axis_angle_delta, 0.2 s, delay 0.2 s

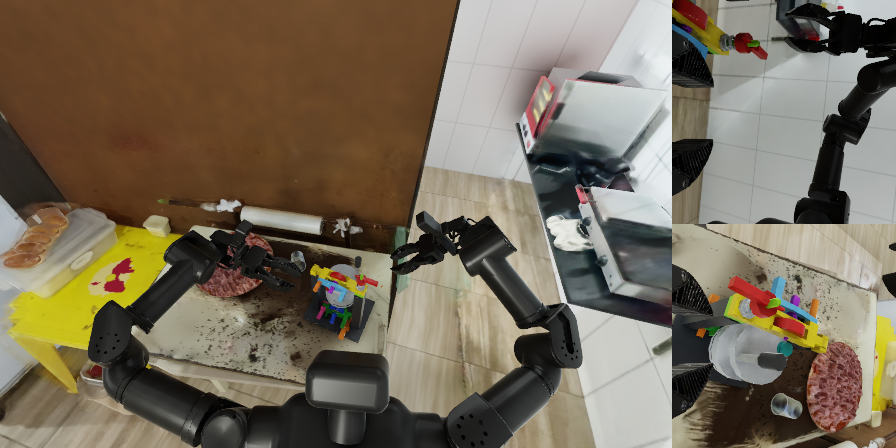R 489 -155 375, 4 70 -71, 100 -7 -1, 39. L 390 154 410, -27 -92 -27, -96 24 15, 44. Camera -121 26 1207, 68 1 -73, 4 -100 2

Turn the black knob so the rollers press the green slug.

right position: -0.7 -1.6 0.3; rotation: 0.31 0.05 0.95 0.2
left position: 0.0 0.0 0.0; rotation: -0.05 -0.50 0.86 0.1; gripper: 4.5
